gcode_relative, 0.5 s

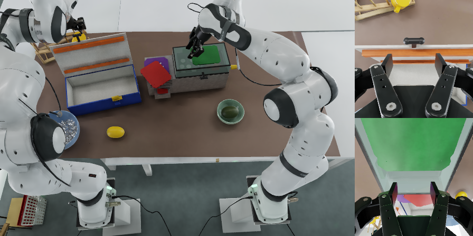R 577 -46 230, -5 44 -90, -100 -10 1, 55. L 589 455 350, 39 8 -92, 22 -98 0, 66. Camera -230 27 1163, 44 -1 -90, -2 -100 0

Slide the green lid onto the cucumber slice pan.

T1 G91 G1 X-0.2 Y-0.6 Z-2.1 A0.0 B0.0 C-0.2 S55.6
T2 G91 G1 X1.0 Y0.8 Z-1.1 A0.2 B0.0 C0.1 S66.4
